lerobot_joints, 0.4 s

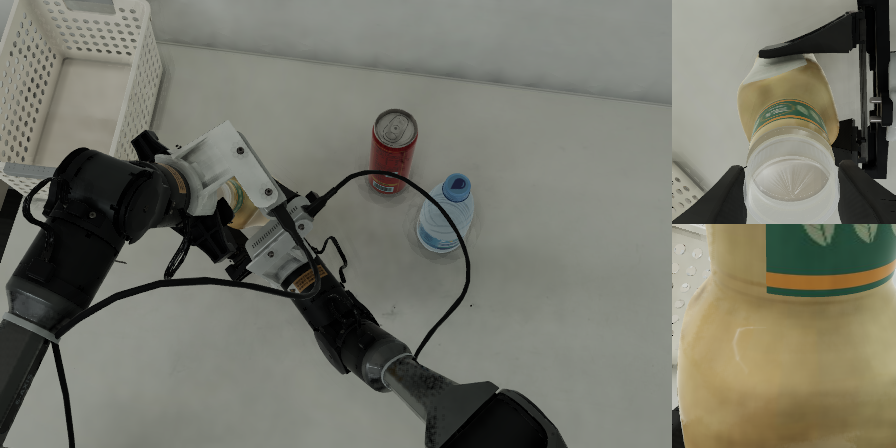R joints 51 136 -83 9 -48 -29, 420 176 104, 73 69 -3, 64 -67 38, 65. L joints -15 90 -84 -3 65 34, 367 191 222, 40 -12 -91, -71 -67 -23, 37. Camera 89 13 931, 35 5 -93, 15 -99 0
{"right_j1.pos": 50.7, "right_j2.pos": 136.0, "right_j3.pos": -83.0, "right_j4.pos": 8.7, "right_j5.pos": -48.4, "right_j6.pos": -28.6, "right_grip.pos": 73, "left_j1.pos": -15.2, "left_j2.pos": 89.5, "left_j3.pos": -84.2, "left_j4.pos": -2.7, "left_j5.pos": 64.5, "left_j6.pos": 33.7, "left_grip.pos": 42}

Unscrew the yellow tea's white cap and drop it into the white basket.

{"right_j1.pos": 50.7, "right_j2.pos": 136.0, "right_j3.pos": -83.0, "right_j4.pos": 8.7, "right_j5.pos": -48.4, "right_j6.pos": -28.7, "right_grip.pos": 27, "left_j1.pos": -14.1, "left_j2.pos": 88.9, "left_j3.pos": -84.3, "left_j4.pos": -4.6, "left_j5.pos": 64.9, "left_j6.pos": -22.6, "left_grip.pos": 0}
